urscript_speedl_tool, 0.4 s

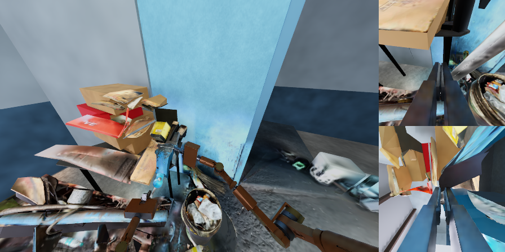R -83 468 529, -90 -7 44, -8 100 0, 3. L -264 739 400, 5 30 95, 100 -1 -5, 0. Base. Camera 739, 0 49 87, 100 0 0

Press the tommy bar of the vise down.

speedl(in_tool([0.000, -0.022, 0.001, 0.00, 0.00, 0.01]), a=5) # right
rq_move(255) # right
speedl(in_tool([0.000, 0.009, -0.006, -0.04, -0.01, 0.01]), a=5) # left
rq_move(255) # left
set_base([0.000, 0.000, 0.000])
